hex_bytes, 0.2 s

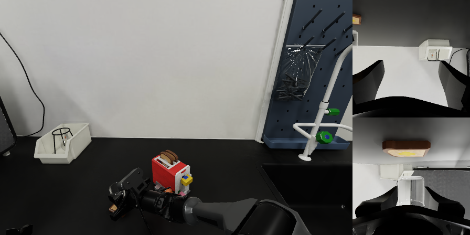R -193 453 422, -85 25 47, -48 1 -88, 47. L -363 368 232, -11 48 87, -99 0 -13, 79. Camera 531, 0 39 92, 100 0 0

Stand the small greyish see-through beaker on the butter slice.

8077FC7FE8008008008567E68077ED7FE7F87FE0FD
